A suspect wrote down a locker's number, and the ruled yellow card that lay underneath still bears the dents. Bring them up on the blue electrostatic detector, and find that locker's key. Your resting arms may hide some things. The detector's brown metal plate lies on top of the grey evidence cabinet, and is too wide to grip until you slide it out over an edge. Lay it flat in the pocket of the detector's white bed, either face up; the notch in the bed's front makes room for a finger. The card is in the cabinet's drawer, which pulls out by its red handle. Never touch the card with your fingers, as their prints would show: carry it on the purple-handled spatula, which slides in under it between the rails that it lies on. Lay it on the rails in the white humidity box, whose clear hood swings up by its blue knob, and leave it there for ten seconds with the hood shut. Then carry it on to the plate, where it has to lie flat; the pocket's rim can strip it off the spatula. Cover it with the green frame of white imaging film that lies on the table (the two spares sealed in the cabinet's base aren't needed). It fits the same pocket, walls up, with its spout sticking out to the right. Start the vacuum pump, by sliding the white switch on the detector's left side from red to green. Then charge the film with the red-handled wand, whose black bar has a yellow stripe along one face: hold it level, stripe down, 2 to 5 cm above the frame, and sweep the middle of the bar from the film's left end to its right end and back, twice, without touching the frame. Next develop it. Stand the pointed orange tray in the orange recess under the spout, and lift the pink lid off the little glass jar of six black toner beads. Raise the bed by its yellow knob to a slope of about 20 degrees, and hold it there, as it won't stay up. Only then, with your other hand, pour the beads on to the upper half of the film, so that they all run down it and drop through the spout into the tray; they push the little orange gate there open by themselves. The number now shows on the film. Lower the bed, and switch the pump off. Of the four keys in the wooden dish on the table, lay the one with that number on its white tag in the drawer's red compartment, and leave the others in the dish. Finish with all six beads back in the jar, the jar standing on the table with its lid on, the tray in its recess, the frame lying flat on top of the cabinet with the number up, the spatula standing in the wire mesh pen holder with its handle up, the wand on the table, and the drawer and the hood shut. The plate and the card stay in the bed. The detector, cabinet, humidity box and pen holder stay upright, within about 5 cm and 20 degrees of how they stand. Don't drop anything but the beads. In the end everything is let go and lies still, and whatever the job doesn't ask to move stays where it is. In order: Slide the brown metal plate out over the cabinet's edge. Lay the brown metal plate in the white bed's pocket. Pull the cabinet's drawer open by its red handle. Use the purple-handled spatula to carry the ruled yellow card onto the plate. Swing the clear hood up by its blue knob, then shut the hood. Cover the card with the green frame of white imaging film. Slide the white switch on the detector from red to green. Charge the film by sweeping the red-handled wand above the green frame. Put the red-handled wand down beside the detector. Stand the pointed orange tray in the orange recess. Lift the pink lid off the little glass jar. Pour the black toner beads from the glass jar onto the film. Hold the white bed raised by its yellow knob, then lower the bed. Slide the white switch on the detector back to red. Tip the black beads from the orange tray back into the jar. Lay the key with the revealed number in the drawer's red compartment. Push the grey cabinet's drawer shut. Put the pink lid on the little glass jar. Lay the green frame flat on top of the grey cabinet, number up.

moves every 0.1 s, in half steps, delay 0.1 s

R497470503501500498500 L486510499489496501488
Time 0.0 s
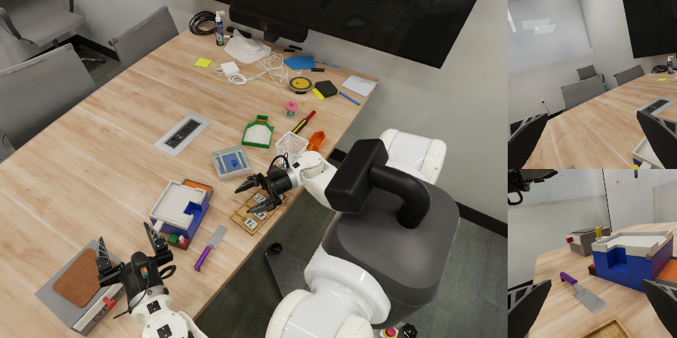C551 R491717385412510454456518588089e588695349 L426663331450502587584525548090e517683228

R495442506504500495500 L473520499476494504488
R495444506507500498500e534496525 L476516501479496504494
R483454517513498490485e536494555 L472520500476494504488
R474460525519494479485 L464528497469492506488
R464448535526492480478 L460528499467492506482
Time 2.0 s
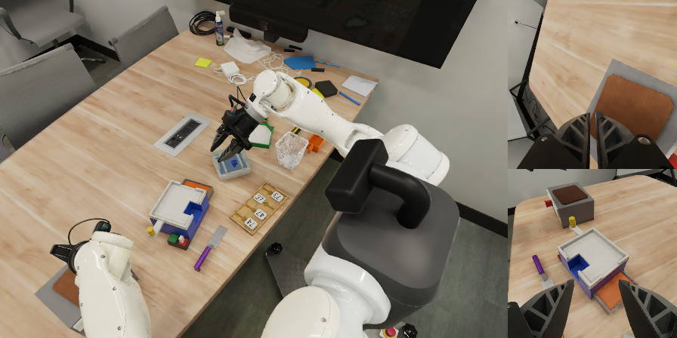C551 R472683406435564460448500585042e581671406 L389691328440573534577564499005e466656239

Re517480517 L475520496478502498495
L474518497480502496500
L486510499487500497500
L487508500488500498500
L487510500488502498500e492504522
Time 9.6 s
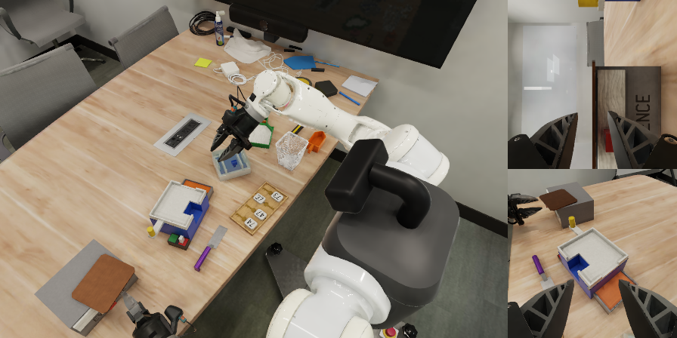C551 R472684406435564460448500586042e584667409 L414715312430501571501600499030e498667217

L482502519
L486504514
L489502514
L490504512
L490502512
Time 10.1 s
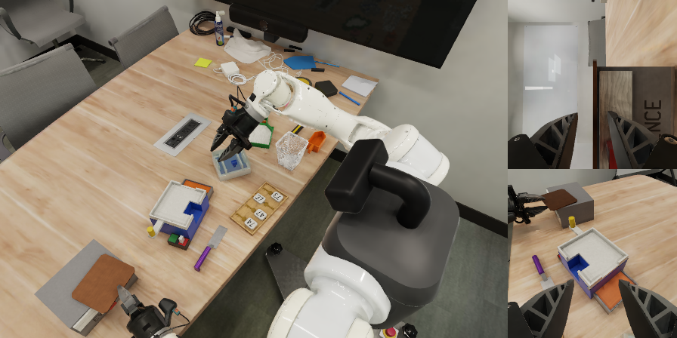C551 R472684406435564460448500586042e584667409 L410715316430500571500600500030e496671221

L491502511
L491502511
L495504506500502500470
L497502503500502500470
L502502501500500500484
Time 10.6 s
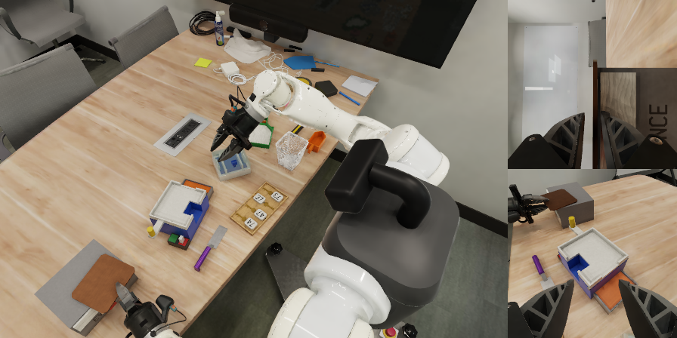C551 R472684406435564460448500586042e584667409 L408715318430500571500600500010e495672223

L500500503
hold
hold
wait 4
L502470504
L505438509497500497497
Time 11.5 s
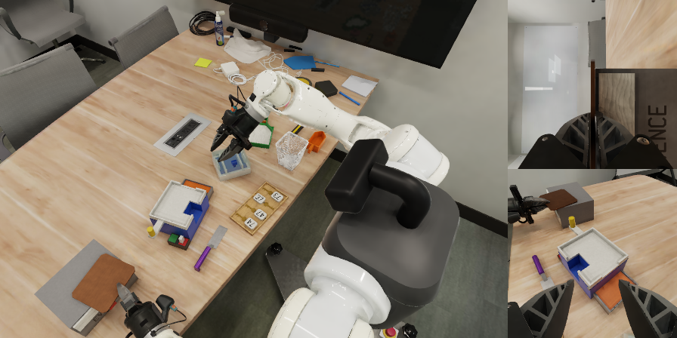C551 R472684406435564460448500586042e584667409 L408715319430500571501600500004e495671222

L514408524498500493497
L523398539499500489497
L534412556497500487497
L538426564496500489497
L540452568499500492497
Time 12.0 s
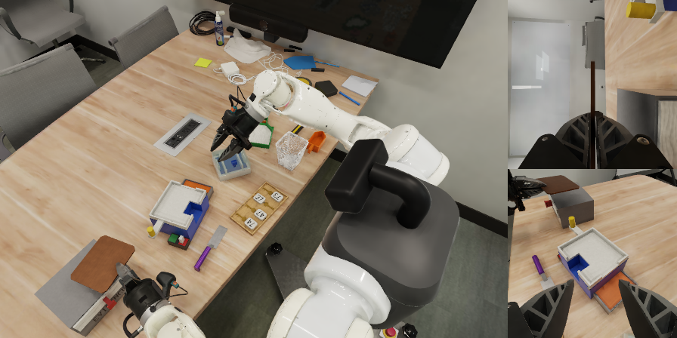C551 R472684406435564460448500586042e584667409 L413696327429510570510599495004e492663217

L538474567501500493497
L539490563501500493497
L537490563499500494497
L538494564498500493497
L538494567501500493497
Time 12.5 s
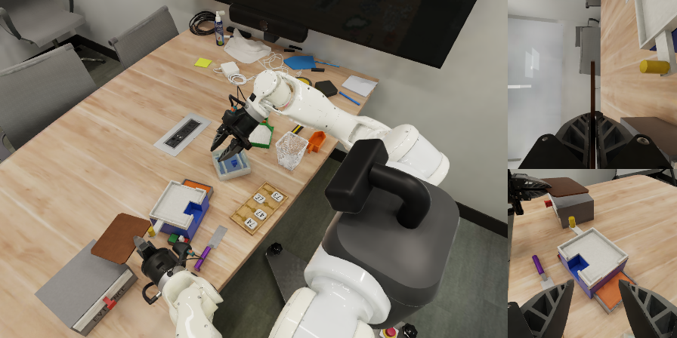C551 R472684406435564460448500586042e584667409 L422692343429517568517598493004e490670225

L540494568501500493497
L540494568498500493497
L540494565499500494497
L540494565499500494497e505538561
L537500566498500493497e508538566
